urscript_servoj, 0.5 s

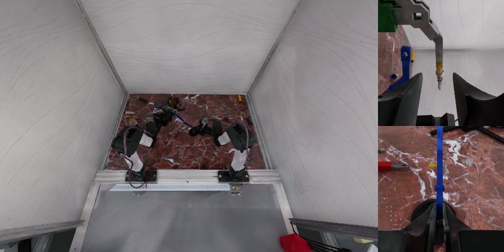R joints 23 108 30 65 -36 -10, 341 -54 62, 49 85 -19, 87 -49 4, 8. L joints -19 100 25 77 2 -92, 393 134 169, 94 -34 3, -2 4 100, 36. Camera -178 4 964, 51 -1 -86, 0 -100 1
servoj([0.3991, 1.8864, 0.5198, 1.1280, -0.6288, -0.1726]) # right
rq_move(232) # right
servoj([-0.3329, 1.7450, 0.4280, 1.3453, 0.0278, -1.6053]) # left
rq_move(152) # left

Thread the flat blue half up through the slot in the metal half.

servoj([0.4096, 1.8918, 0.5288, 1.1495, -0.6070, -0.1629]) # right
rq_move(255) # right
